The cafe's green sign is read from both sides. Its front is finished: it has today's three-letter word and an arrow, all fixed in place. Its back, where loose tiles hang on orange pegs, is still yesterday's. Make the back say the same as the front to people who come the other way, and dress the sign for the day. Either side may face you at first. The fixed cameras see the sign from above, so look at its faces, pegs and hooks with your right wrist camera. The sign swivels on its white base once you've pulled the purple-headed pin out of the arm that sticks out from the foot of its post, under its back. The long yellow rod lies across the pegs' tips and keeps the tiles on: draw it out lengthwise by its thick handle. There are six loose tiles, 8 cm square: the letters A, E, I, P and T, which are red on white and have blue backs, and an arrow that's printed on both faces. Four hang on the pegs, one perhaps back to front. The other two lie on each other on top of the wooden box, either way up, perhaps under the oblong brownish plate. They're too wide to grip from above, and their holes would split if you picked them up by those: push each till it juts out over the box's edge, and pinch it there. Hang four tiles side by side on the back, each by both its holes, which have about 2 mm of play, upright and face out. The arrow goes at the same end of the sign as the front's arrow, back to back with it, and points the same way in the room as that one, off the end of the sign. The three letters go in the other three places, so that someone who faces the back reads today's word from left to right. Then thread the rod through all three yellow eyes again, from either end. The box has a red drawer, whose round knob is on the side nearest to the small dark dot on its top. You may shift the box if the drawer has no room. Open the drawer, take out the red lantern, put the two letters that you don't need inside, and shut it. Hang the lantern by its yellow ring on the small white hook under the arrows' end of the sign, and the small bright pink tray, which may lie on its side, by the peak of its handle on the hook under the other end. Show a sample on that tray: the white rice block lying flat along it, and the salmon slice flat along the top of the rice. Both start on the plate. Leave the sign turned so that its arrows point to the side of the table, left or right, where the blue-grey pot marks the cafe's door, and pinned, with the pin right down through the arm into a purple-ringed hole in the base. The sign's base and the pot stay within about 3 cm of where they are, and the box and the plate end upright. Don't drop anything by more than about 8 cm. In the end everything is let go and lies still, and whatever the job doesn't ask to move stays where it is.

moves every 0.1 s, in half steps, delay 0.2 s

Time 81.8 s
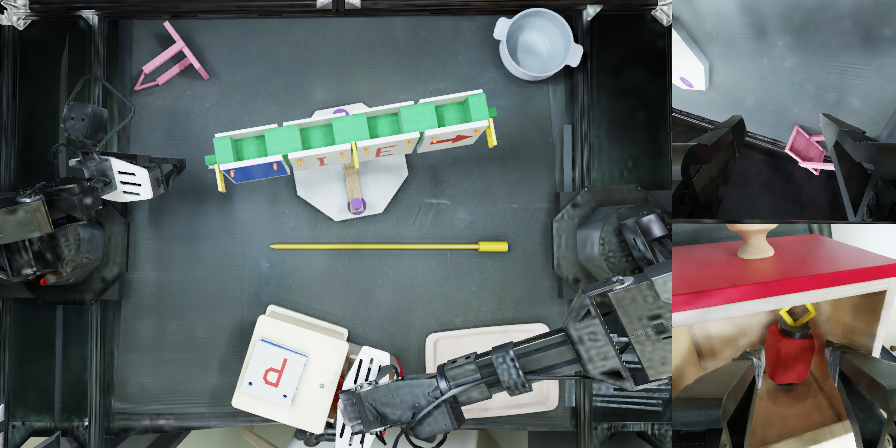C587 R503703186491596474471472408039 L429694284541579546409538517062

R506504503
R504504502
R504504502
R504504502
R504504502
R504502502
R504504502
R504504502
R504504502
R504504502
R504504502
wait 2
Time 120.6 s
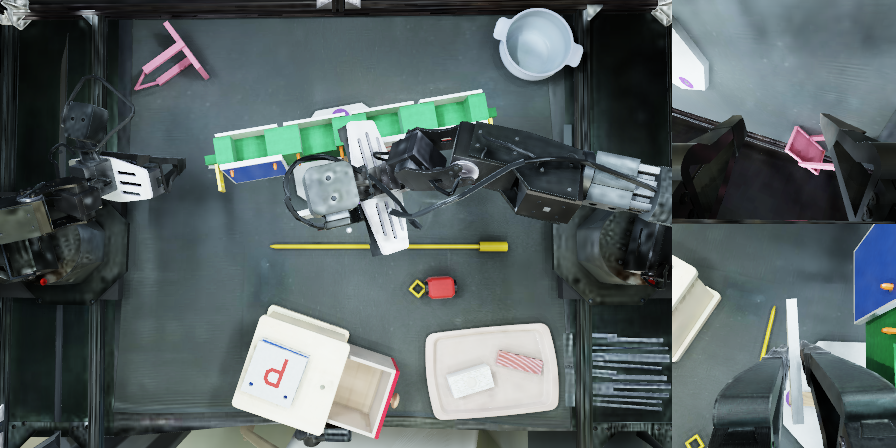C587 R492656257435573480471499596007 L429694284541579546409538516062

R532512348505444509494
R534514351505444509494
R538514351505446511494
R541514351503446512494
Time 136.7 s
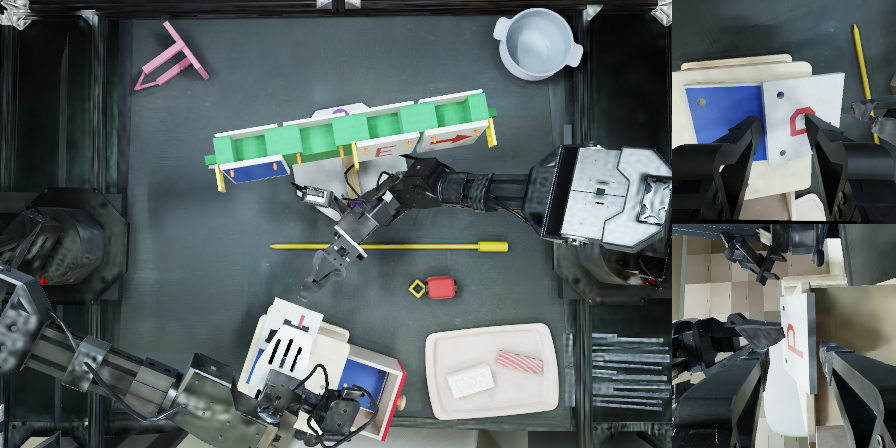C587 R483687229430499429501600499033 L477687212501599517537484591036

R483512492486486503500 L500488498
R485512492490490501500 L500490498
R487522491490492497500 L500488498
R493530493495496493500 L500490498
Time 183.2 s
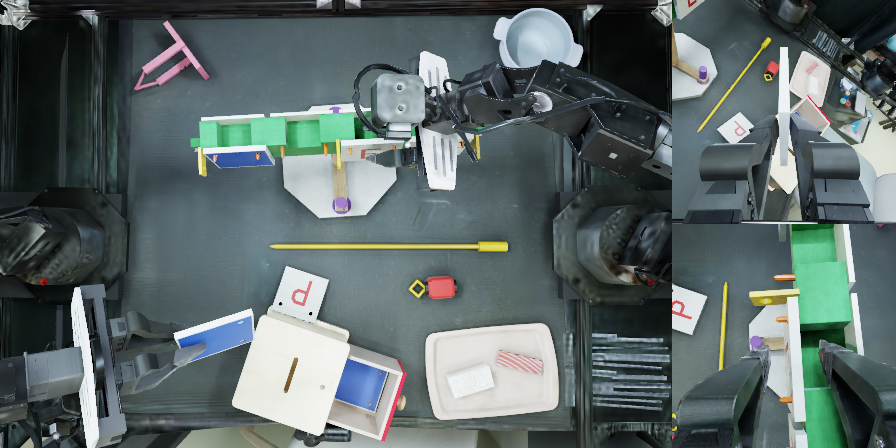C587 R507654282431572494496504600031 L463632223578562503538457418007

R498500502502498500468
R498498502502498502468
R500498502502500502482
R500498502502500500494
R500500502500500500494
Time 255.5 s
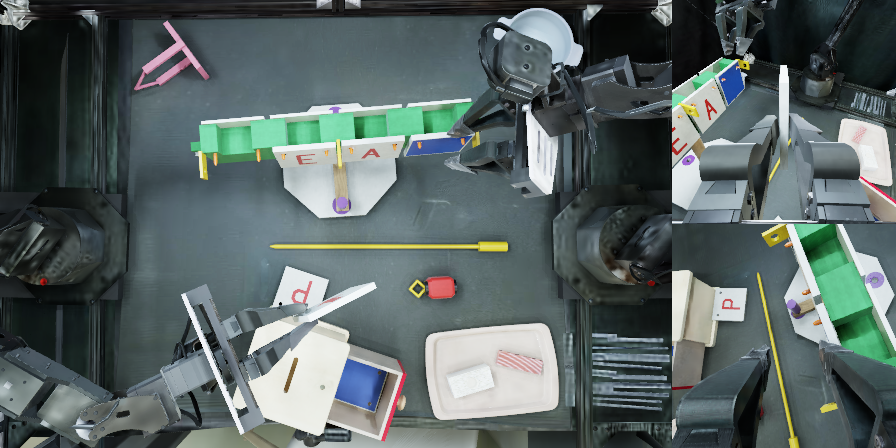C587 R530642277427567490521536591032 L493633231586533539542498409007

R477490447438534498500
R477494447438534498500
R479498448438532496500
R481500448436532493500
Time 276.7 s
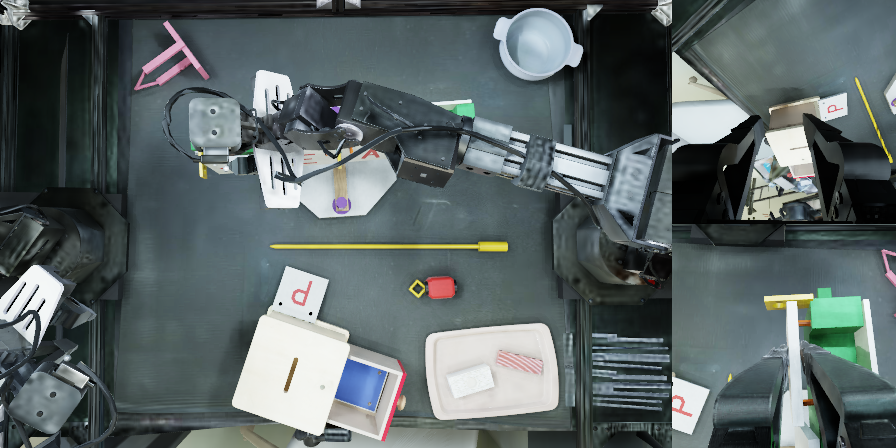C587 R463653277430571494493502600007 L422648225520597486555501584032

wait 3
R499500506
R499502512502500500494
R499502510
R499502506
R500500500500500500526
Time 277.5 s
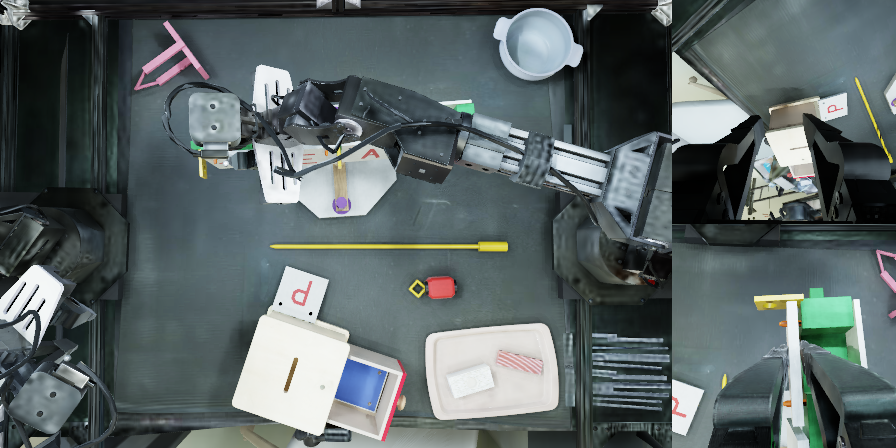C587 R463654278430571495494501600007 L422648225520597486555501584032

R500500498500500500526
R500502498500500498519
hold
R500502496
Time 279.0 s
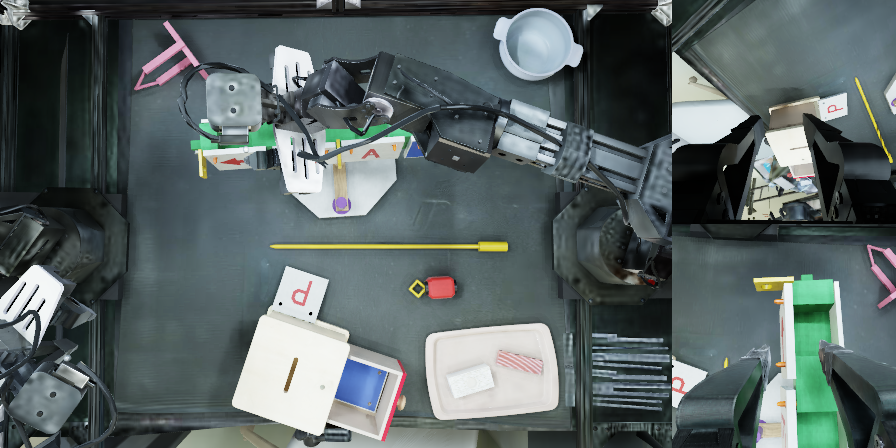C587 R472645280431572493492501600031 L422648225520597486555501584032

R652498508487498493500
R653502502490498495500
R651506500492498497500
R651510496494502499500
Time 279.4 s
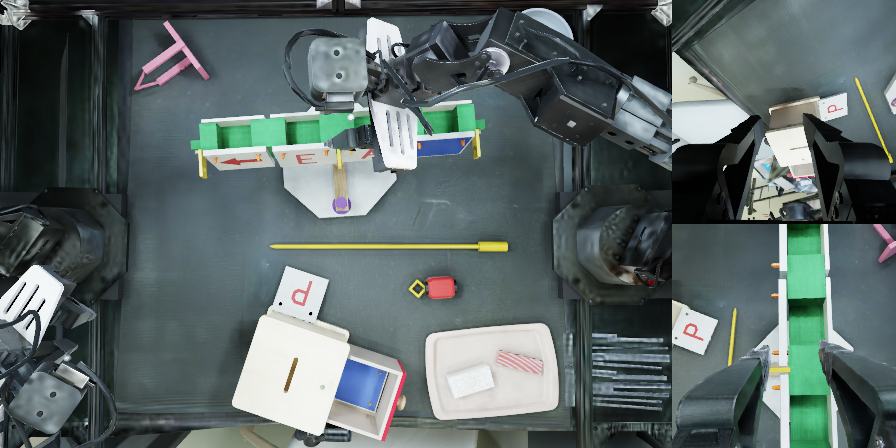C587 R497641284433574488490507599031 L422648225520597486555501584032

R649514495498504502500
R633520494502506502500
R617526492504506502500
R559550490
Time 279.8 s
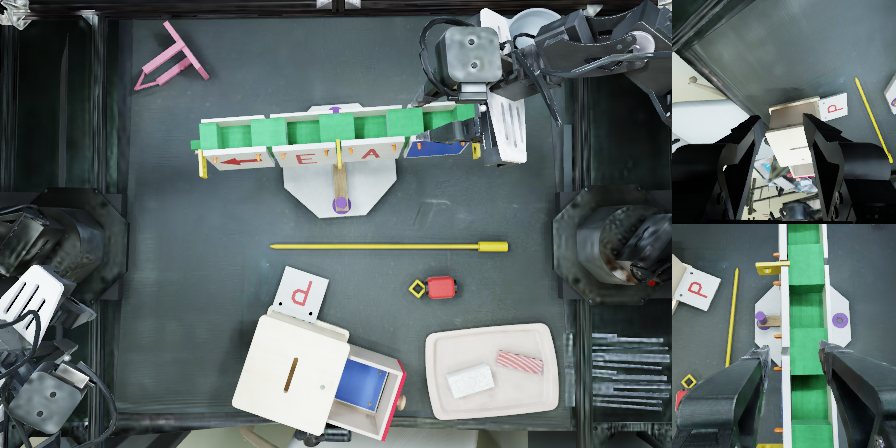C587 R523639285431572490491505599031 L422648225520597486555501584032

R511566489
R489558487492498495500
R491540485492496495500
R495530487492496495500
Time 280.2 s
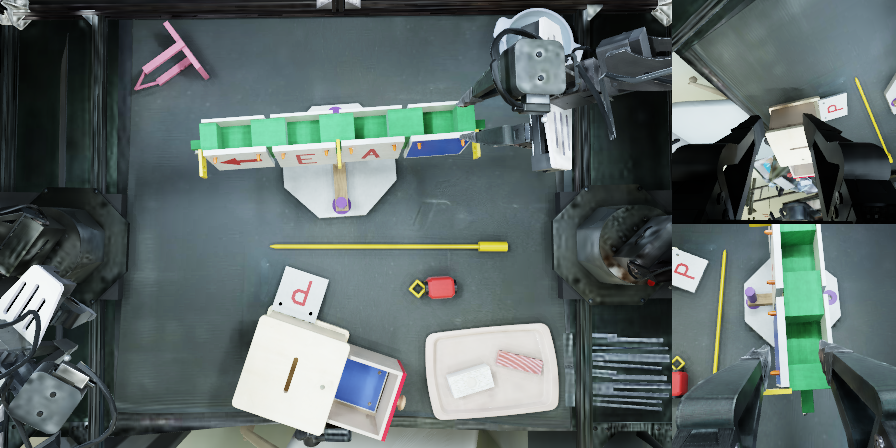C587 R534643286429570496495501600031 L422648225520597486555501584032

R497528488492498495500
R497526490492498495500
R497526488492498495500
R497526488492498495500
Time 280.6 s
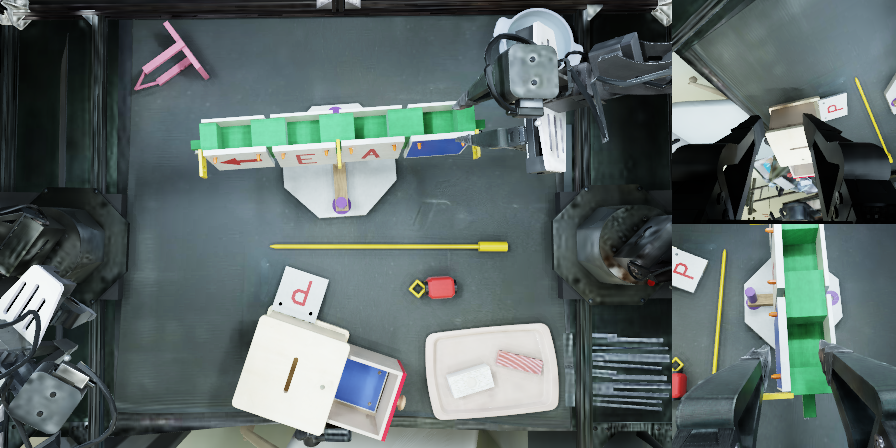C587 R533645285429570496495501600031 L422648225520597486555501584032

R497526488492496495500
R497524488492496495500
R497524488492496495500
R497524488492498495500
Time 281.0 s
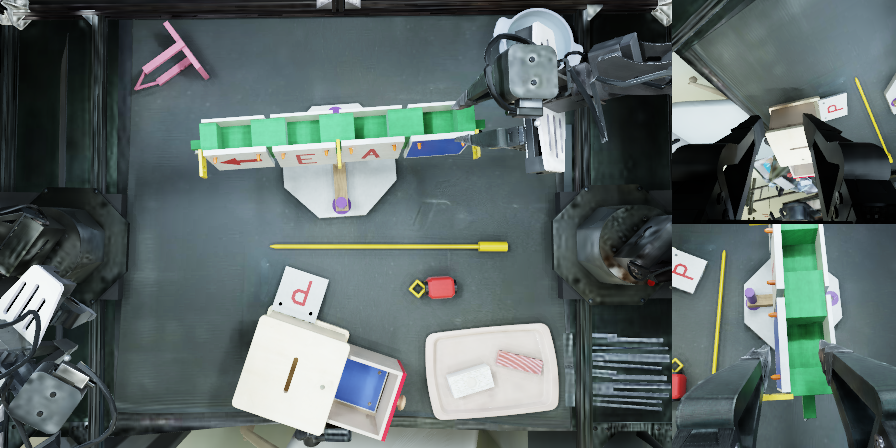C587 R533645285429570496495501600031 L422648225520597486555501584032

R499526490492498495500
R499526490493498493500
R497524488492498495500
R497522488494496495500
R499524490492498495500
R497524488492498495500
R497524488492496495500
R499524488492498495500
R499524488492498495500
R499524488493498493500
R499524490492498495500
R497524488492496495500
R497522488492496495500
R499524488493498493500
R499524490492498495500
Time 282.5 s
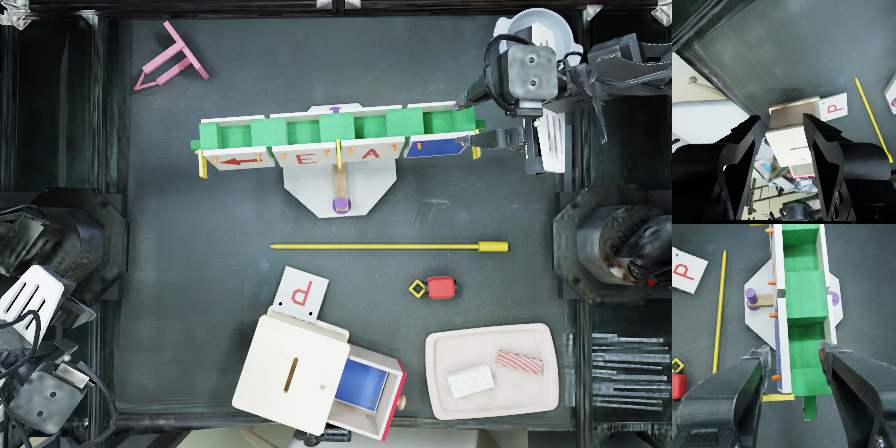C587 R533645285429570496495501600031 L422648225520597486555501584032

R499524490494498495500
R497524488492498495500
R499522490492498495500
R499522488492496495500
R497522488492496495500
R497522490494498495500
R497522490494498495500
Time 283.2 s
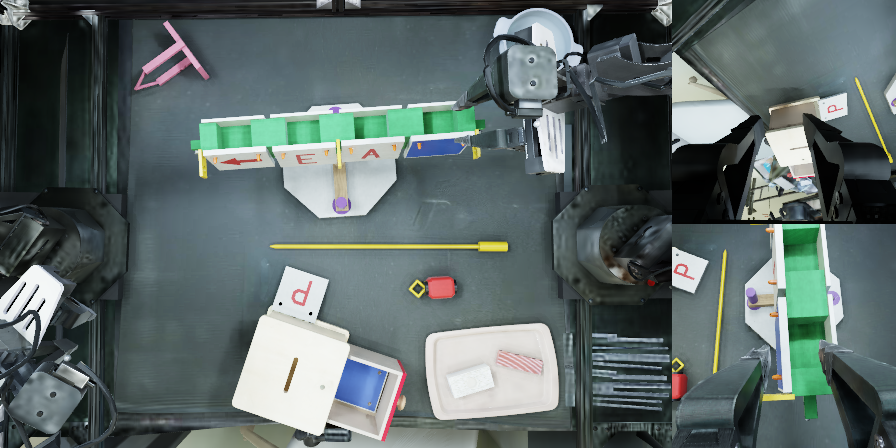C587 R533645285429570495495501600031 L422648225520597486555501584032

R499522490494498495500
R499524488492496495500
R499524488492496495500
R499524490492498495500
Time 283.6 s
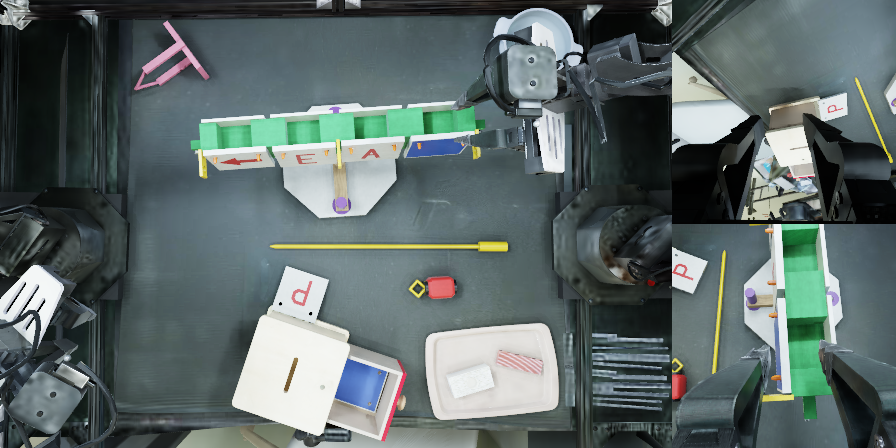C587 R533645285429570496495501600031 L422648225520597486555501584032

R499524490493498493500
R499524490493498493500
R499524490492498495500
R497524490492498495500
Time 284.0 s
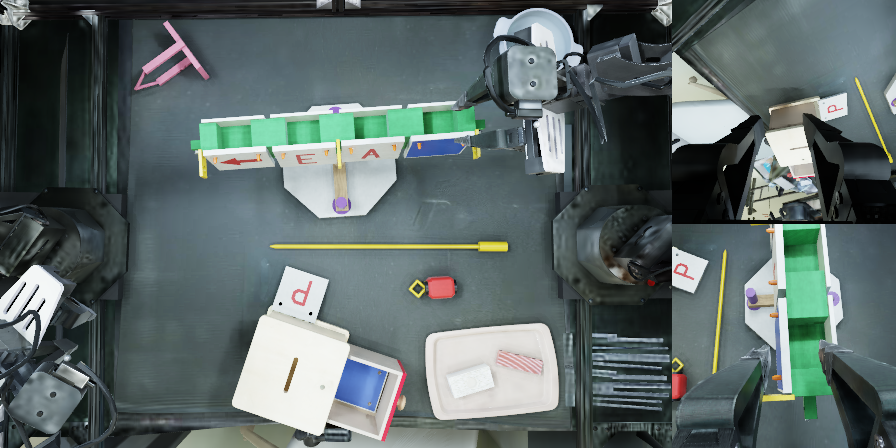C587 R533645285429570496494501600031 L422648225520597486555501584032

R497522490492498495500
R497522490492498495500
R497522490492498495500
R497522490492498495500
R497522490492498495500
R499520490494498495500
R501512494
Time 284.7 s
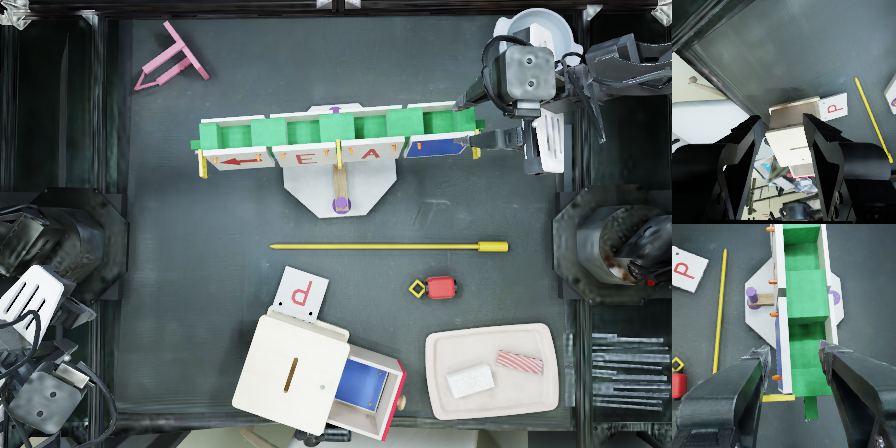C587 R533646285429570495494502600031 L422648225520597486555501584032

R500508496
R502508498
R500506498
R500506498
R500506498
R500504500
R502504500
R502504500
R502504500
R494516499
R490524499
R486526497502500500500
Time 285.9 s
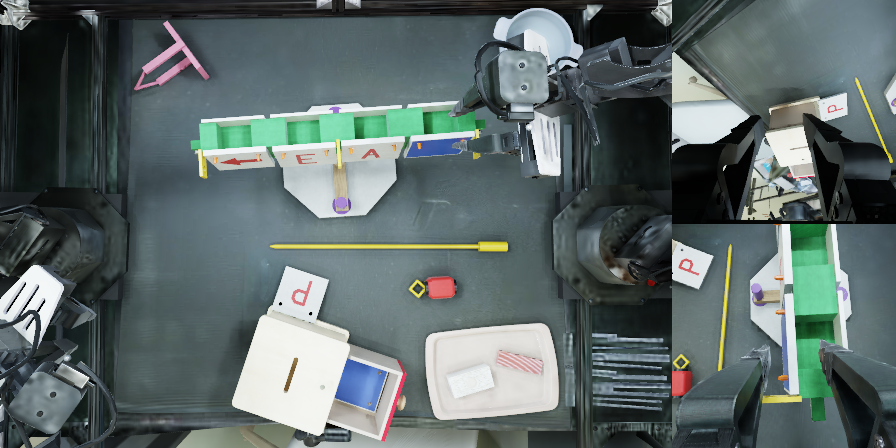C587 R533647284430571493494503600031 L422648225520597486555501584032

R488522497
R490518497
R492518497
R492518497
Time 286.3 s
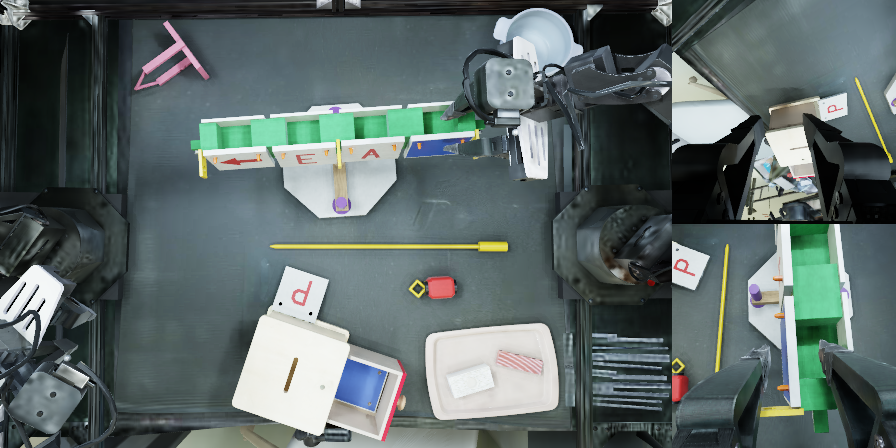C587 R531651284430571494494503600031 L422648225520597486555501584032

R490518497
R492516497
R496510500
R498506500
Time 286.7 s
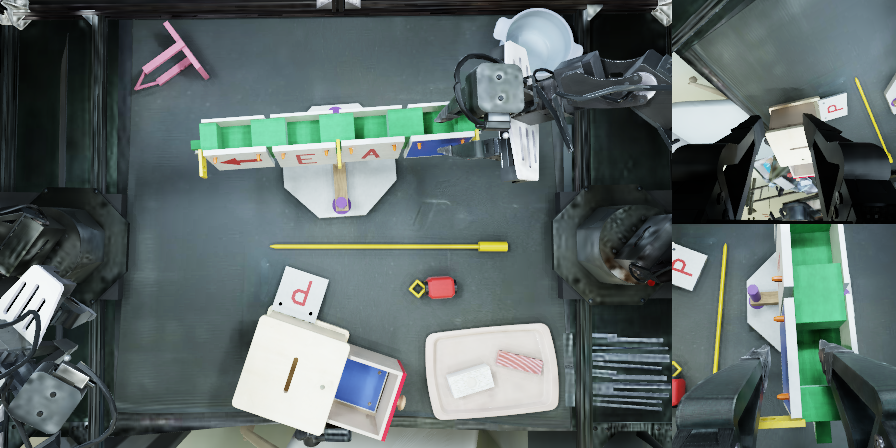C587 R530653284430571494494503600031 L422648225520597486555501584032

hold
hold
hold
hold
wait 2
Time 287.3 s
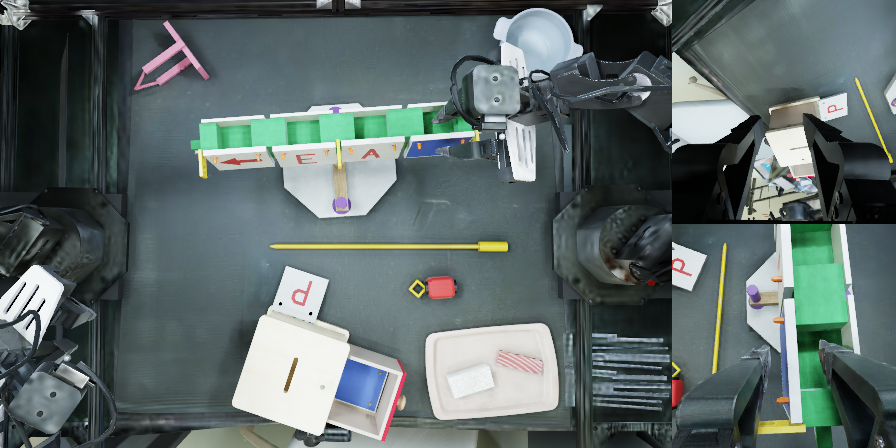C587 R529654284430571494494503600031 L422648225520597486555501584032

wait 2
R500500500500500500468
R500500498500500498468
R500500500500500498482
R500500500500500500494
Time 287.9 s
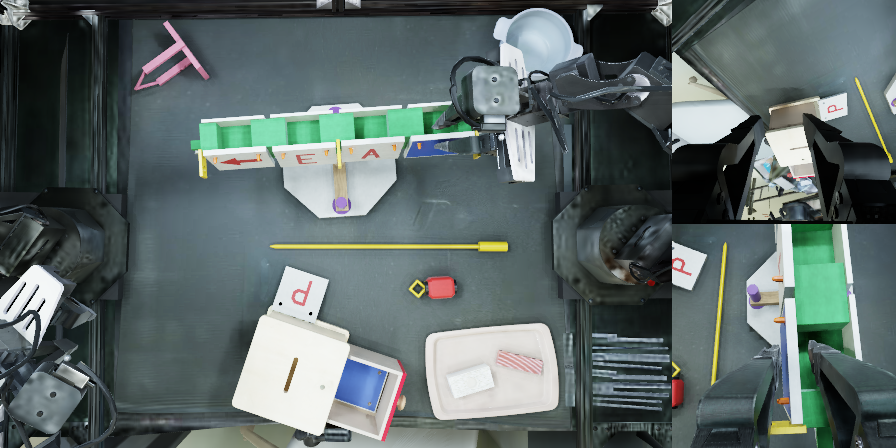C587 R529654284430571494494503600012 L422648225520597486555501584032

R500498500502500500494
R500500500500500498494
hold
hold
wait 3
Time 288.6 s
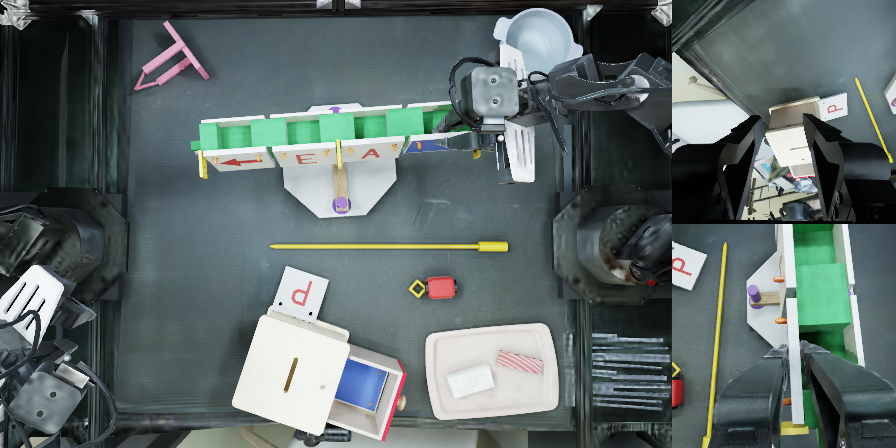C587 R529654283430571494494503600007 L422648225520597486555501584032

R500498496 L538490504503478490500
R501496488 L578478508504456478500
R500496480 L604466509505446468500
R503496474 L612460510506446462500
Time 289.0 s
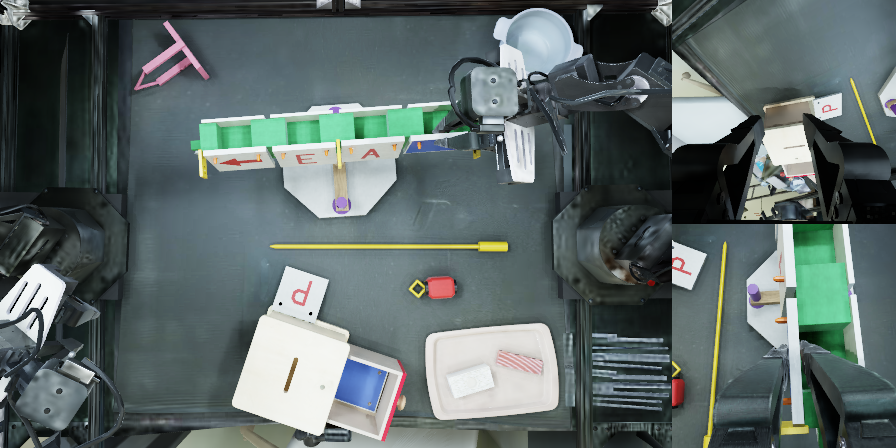C587 R529654283431572494494503600007 L425647225523597489547498588032

R504496464 L614456508504446458500
R502496460 L616454508503448456500
R499492452498502504494 L618450506501450452500
R497492447496504504494 L620448506501452450500
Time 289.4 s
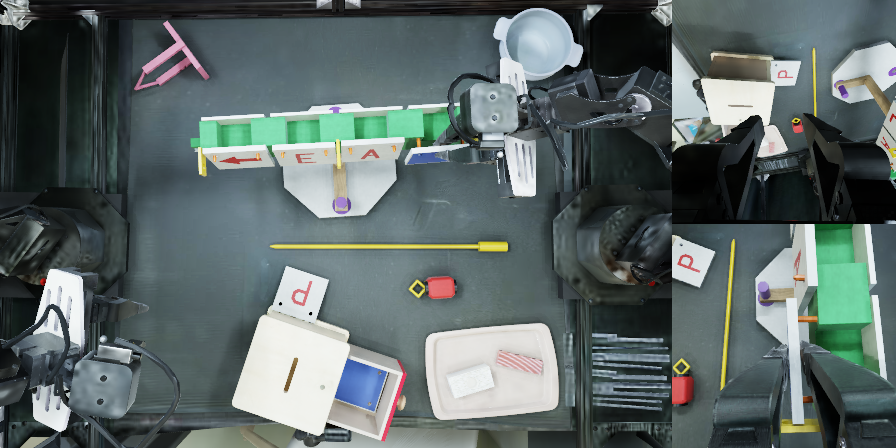C587 R529654278432573494494503600007 L444643227544590505511489599032

R487486446475516505494 L620444506502456446500
R477480449457528510494 L622440507502460444500
R472478455445534510494 L624436505502464440500
R471476455441536510494 L624434505503466436500
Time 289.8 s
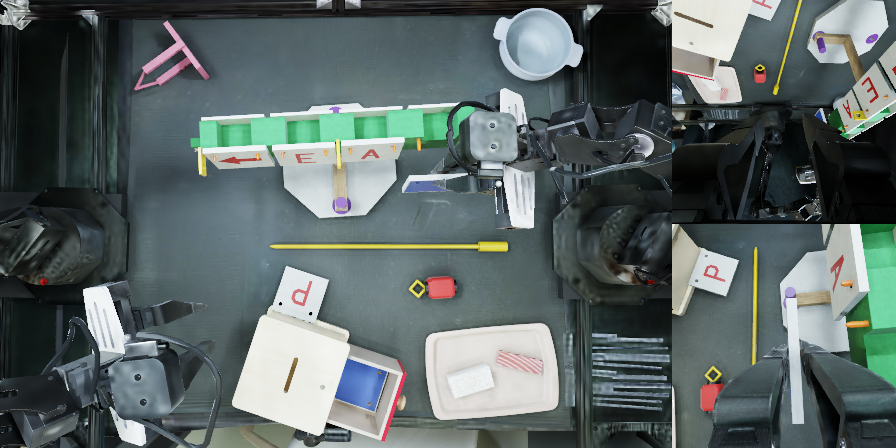C587 R527652269430571491500513599007 L465636228563574523477490597032

R471476455439534508494 L580450504503480456500
R471478455437534506494 L536466504504494478500
R472480457435532503494 L510474505501500490500
R472482459436532501494 L504476504499500494500
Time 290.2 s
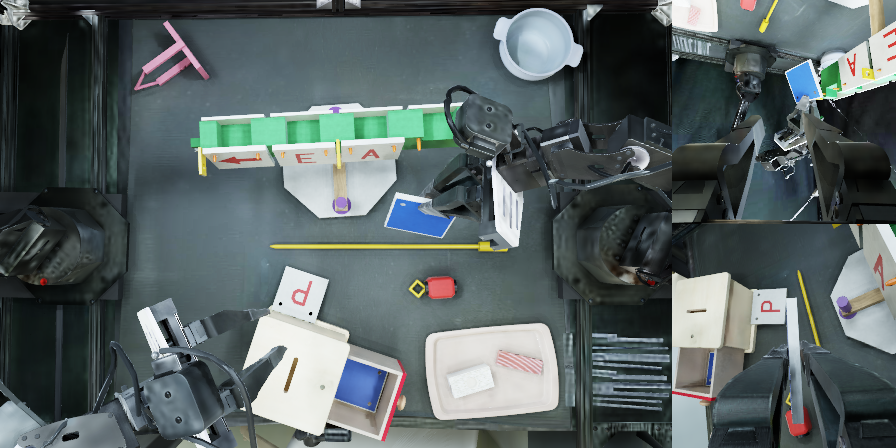C587 R522648261424563482520548585007 L483631228577554535459499591032

R474480461436530499494 L502478504
R474482461436528497494 L499480506
R474482463436528495494 L499484506
R476484463434528493494 L499484506
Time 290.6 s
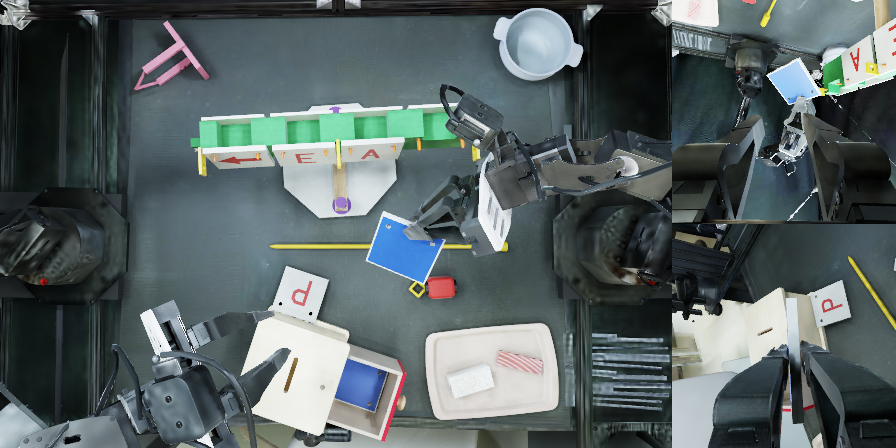C587 R518645253420554474535577553007 L484630227577553535459499591032

R477484465435526491494 L499484506
R477486467435526491494 L499484506
R479488472435526489494 L499484506
R479492474437524487494 L499484506
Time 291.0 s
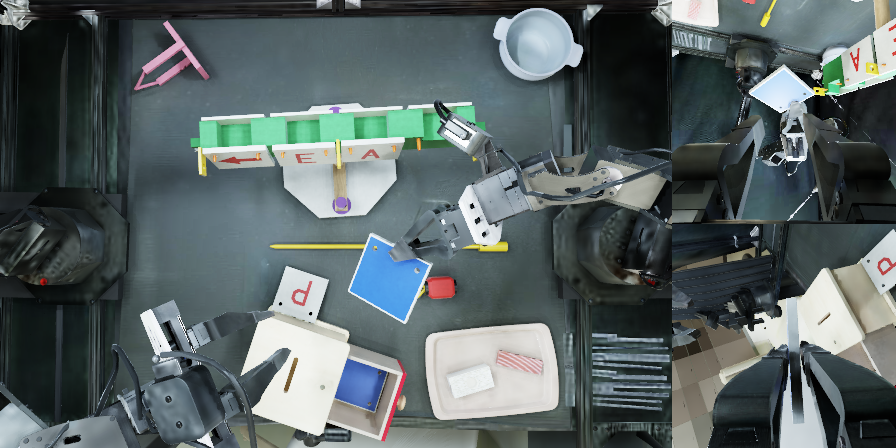C587 R513641246418546467545589510007 L484630227577553535459499591032

R480494478437524485494 L499486506
R480496480435524485494 L498490504
R482498484435524483494 L498494504
R483500486435524483494 L498494504
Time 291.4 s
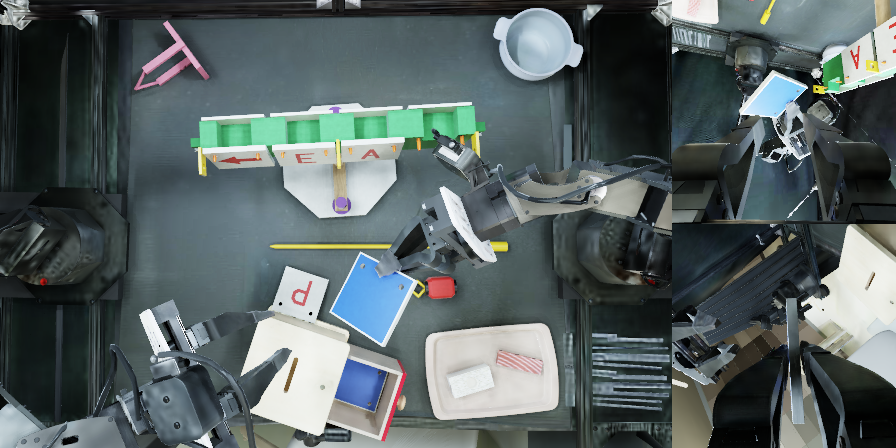C587 R509639241416539463551579467007 L484629228578552535459500591032

R483502488436522481494 L498494504
R483504490436522481494 L498494504
R483504490436520481494 L498494504
R483506490436520479494
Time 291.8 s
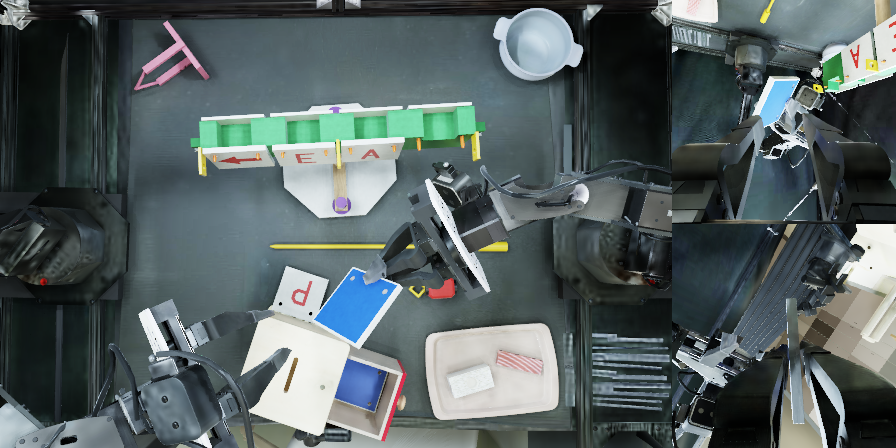C587 R506639238414533460552552432007 L484628228578552535459500591032

R483508490434520479494
R483506492434520479494
R490506497457512486494
R498504500483506494494
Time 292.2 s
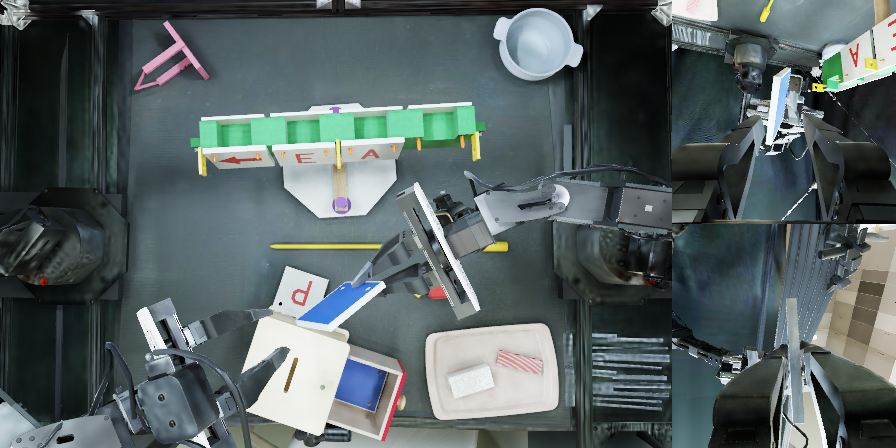C587 R502639236413527458546513412007 L484628228578551535459500591032

hold
hold
hold
hold
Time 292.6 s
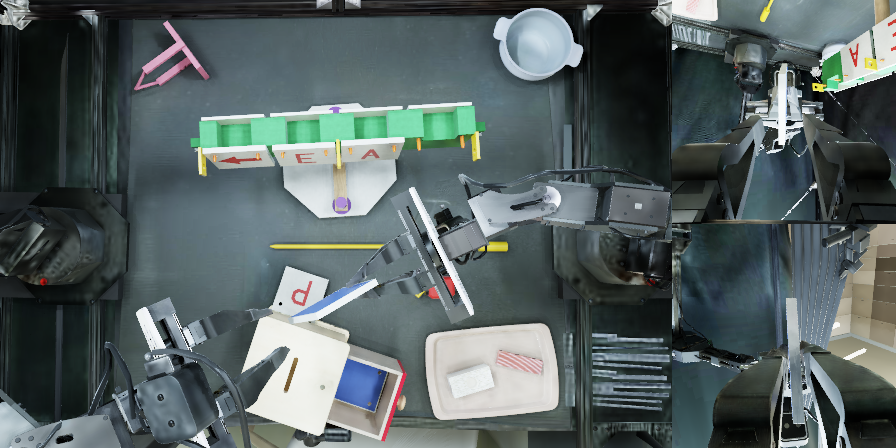C587 R501640236413526458543500410007 L484628228578551535459500591032

hold
hold
hold
hold
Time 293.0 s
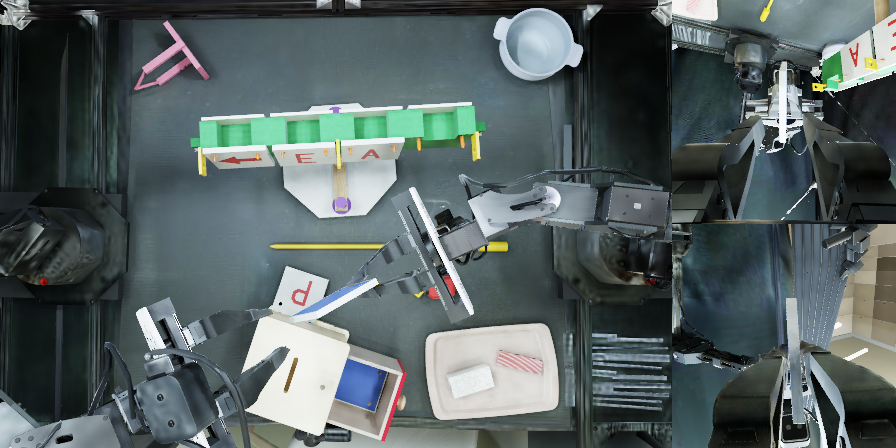C587 R502640236413526458543499410007 L484628228578551535459500591032

hold
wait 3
L516510504502498498500
L527518507504496498500
L527520507
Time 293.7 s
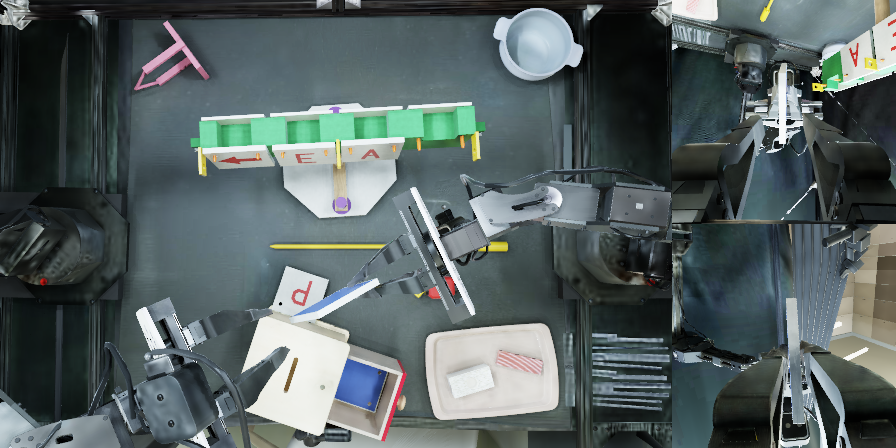C587 R502640236413526459543499410007 L484628228578551535459500591032

L525522507
L525520507
L523522506
L516518504
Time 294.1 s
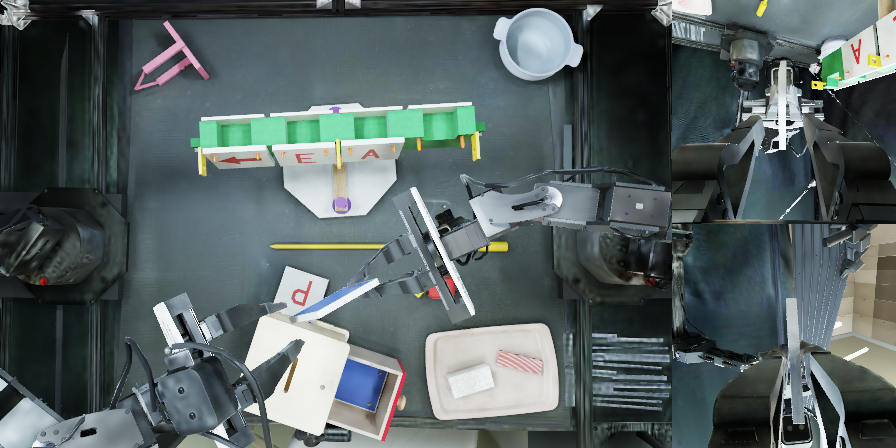C587 R502640236413526459543499410007 L487629230578550537457500590032

L512514501
L512516501
L516518502
L516518504
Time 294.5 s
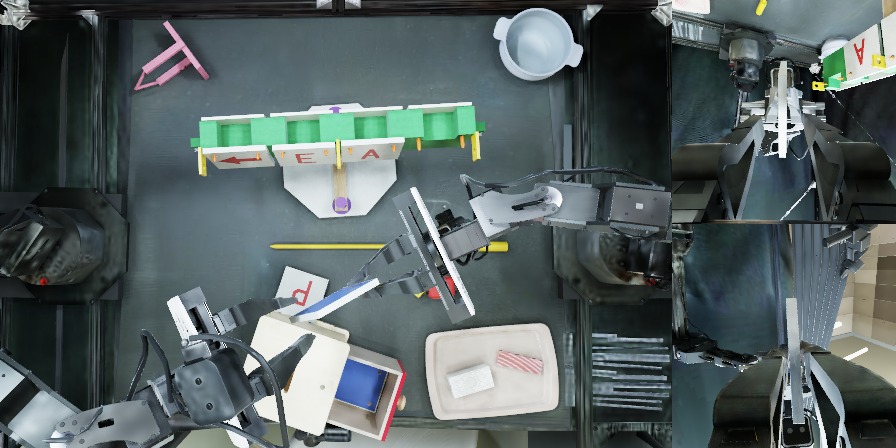C587 R502640236413526459543499410007 L490630231578549537457500590032

L514518503
L510514501
L506512499
L504510496
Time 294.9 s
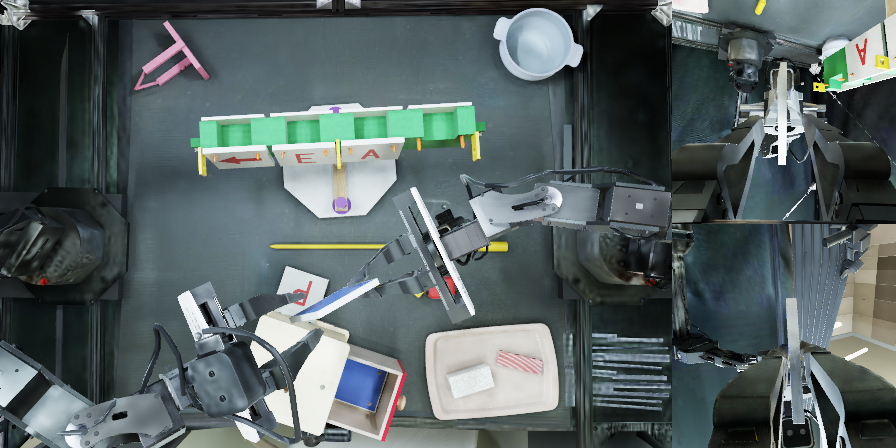C587 R502640236413526459543499410007 L492632232578549537457500590032

L504510498
L504510498
L502510498
L502510496
L502510496
L502510496
L502512496
L502508498
L500504498
hold
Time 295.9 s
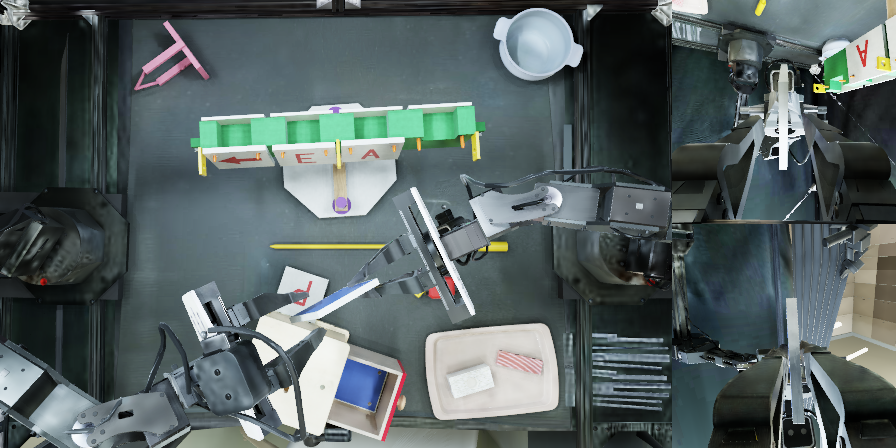C587 R502640236413526459543499410007 L493633232578550538457500590032

L500504498
L500504498
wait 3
L500502500500500500468
L500502500500500500468
L500502500502500500482
L500502500502500500494
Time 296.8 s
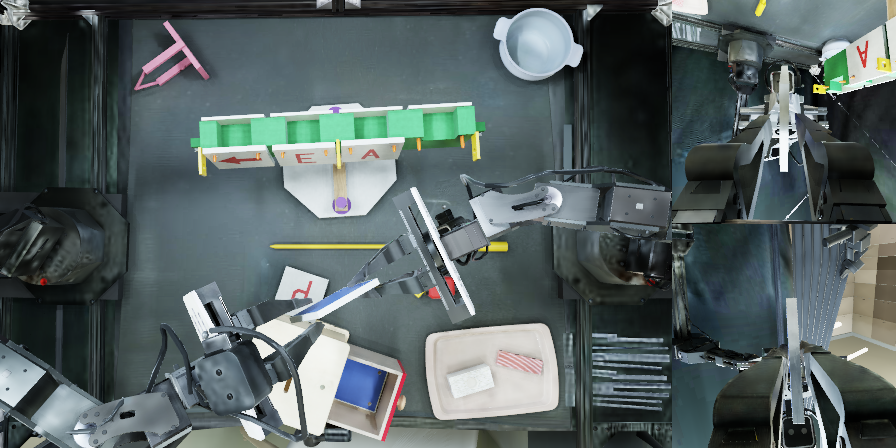C587 R502640236413526459543499410007 L493633232578550538457500590013

L500504502502500502494
L500502502502500502494
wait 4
R500500500500500500526
R498502502500500500526
R498502502500500500519
